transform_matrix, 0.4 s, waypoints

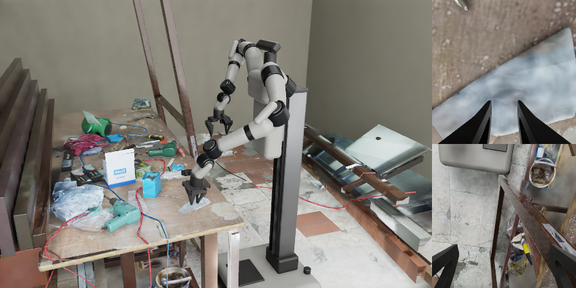R 157 -215 135, -1 0 -100, 99 12 -1, 89. L 449 256 19, 6 -18 -98, -99 -15 -4, 26. Camera 897 1687 820, -33 -88 -34, -93 36 0
right matrix: -0.123 0.992 -0.007 0.157 0.992 0.123 -0.003 -0.215 -0.002 -0.008 -1.000 0.135; gripper: 0.089
left matrix: 0.137 -0.989 0.063 0.449 -0.973 -0.146 -0.177 0.256 0.184 -0.037 -0.982 0.019; gripper: 0.026

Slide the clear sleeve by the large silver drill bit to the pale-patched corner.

right matrix: -0.123 0.992 -0.006 0.157 0.992 0.123 -0.003 -0.215 -0.002 -0.006 -1.000 0.135
left matrix: 0.437 -0.895 0.093 0.400 -0.883 -0.446 -0.147 0.291 0.173 -0.018 -0.985 0.008; gripper: 0.025
